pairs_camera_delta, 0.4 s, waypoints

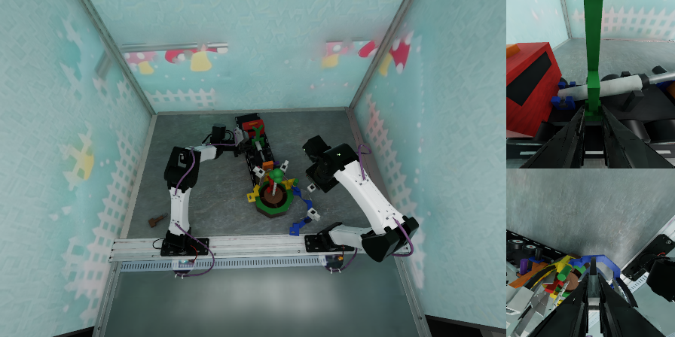R 244 56 813, 9 34 93, 60 73 -33, 12. L -10 -116 1075, 92 -4 39, 24 85 -47, 20. Camera 953, -1 -48 -88

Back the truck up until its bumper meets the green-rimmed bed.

R: position x=-2 y=+8 z=-1 rotation rx=-1.0 ry=+2.1 rz=+2.9 grip=-12 | L: position x=+13 y=+28 z=-10 rotation rx=-4.0 ry=+3.0 rz=+3.4 grip=-20
